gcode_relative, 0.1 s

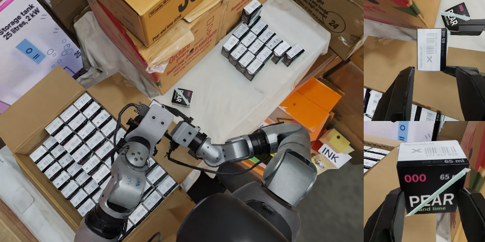R 297 -104 142, 100 3 -2, 3 -99 15, 40. L 290 -70 210, 30 -57 -76, -95 -12 -29, 33. Camera 155 -19 854, 12 -15 -98, -78 -63 0

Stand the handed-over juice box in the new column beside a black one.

T1 G91 G1 X0.4 Y-0.6 Z0.6 A-0.2 B0.0 C-0.1 S35.9
T2 G91 G1 X0.0 Y0.0 Z0.0 A0.0 B0.0 C0.0 S33.3
